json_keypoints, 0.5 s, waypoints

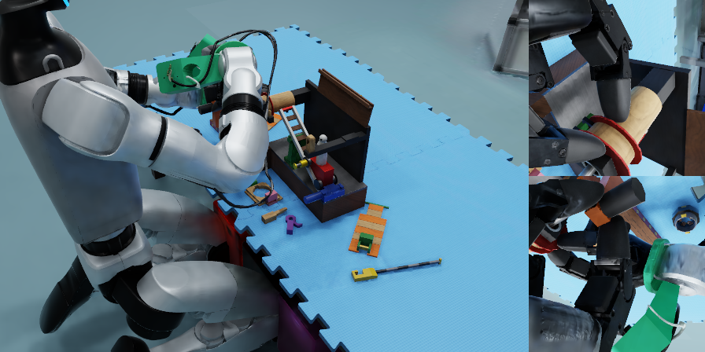R 257 57 177, -2 5 -100, 8 100 5, 12, tips 8 77 123, 4 99 117, -42 46 51. L 358 77 146, 10 -98 19, -99 -9 6, 17, tips -4 -77 127, -5 -100 122, -46 -48 60. Camera -94 -681 655, 41 67 -62, 85 -53 0
{"right": {"points": [260.0, 51.1, 296.3, 256.1, 41.1, 175.7, 258.6, 73.3, 177.3], "thumb": [7.7, 76.9, 123.2], "index": [4.3, 98.9, 116.9], "middle": [-42.2, 45.9, 51.0]}, "left": {"points": [346.1, 193.9, 122.8, 339.5, 75.1, 147.2, 375.8, 78.3, 144.9], "thumb": [-4.1, -77.0, 126.6], "index": [-5.0, -100.5, 121.8], "middle": [-46.1, -47.8, 60.0]}}

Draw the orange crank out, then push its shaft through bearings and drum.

{"right": {"points": [277.4, 50.6, 296.9, 274.0, 47.4, 176.5, 275.3, 67.3, 177.6], "thumb": [7.6, 76.2, 123.4], "index": [4.3, 99.0, 117.0], "middle": [-42.2, 45.9, 50.9]}, "left": {"points": [346.1, 193.8, 122.8, 347.7, 75.8, 146.7, 367.6, 77.5, 145.4], "thumb": [-4.1, -77.3, 126.4], "index": [-5.1, -100.8, 121.9]}}
